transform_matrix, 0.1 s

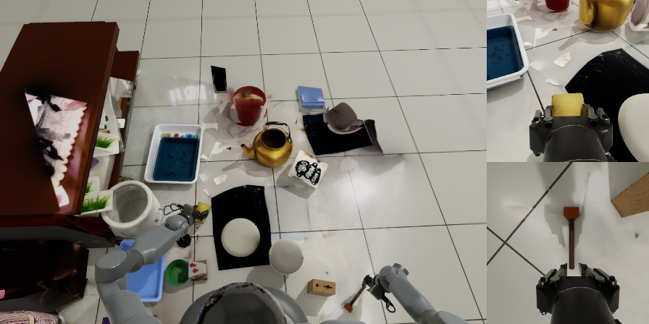R 194 -576 45, 0 0 -100, 73 68 0, 24. L 601 191 77, 55 -26 -79, -43 -90 1, 56. Camera 66 -1 1542, 48 -2 -88, -4 -100 0
right matrix: -0.681 0.733 0.001 0.194 0.733 0.681 0.003 -0.576 0.001 0.003 -1.000 0.045; gripper: 0.024
left matrix: 0.719 -0.426 0.550 0.601 -0.334 -0.905 -0.264 0.191 0.609 0.006 -0.793 0.077; gripper: 0.056

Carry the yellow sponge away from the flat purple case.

right matrix: -0.681 0.732 0.001 0.194 0.732 0.681 0.003 -0.576 0.001 0.003 -1.000 0.045
left matrix: 0.723 -0.401 0.563 0.613 -0.317 -0.916 -0.246 0.207 0.614 0.000 -0.789 0.068; gripper: 0.045
